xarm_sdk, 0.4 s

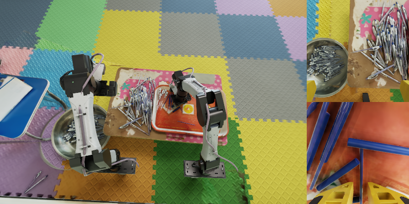R 366 -105 16, -2 0 -100, 43 -90 0, 14. L 273 274 317, 48 -1 -88, -1 -100 1, 94. Camera -132 35 984, 46 1 -89, 4 -100 1
right.set_servo_cartesian([365.6, -105.3, 16.4, -179.7, 0.8, 25.2])
right.set_gripper_position(128)
left.set_servo_cartesian([273.5, 274.3, 317.1, 179.3, -28.8, -0.3])
left.set_gripper_position(850)

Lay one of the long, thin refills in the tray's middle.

right.set_servo_cartesian([361.5, -107.0, 4.4, -179.6, 2.9, 25.2])
right.set_gripper_position(13)
left.set_servo_cartesian([273.5, 274.3, 317.2, 179.3, -28.8, -0.3])
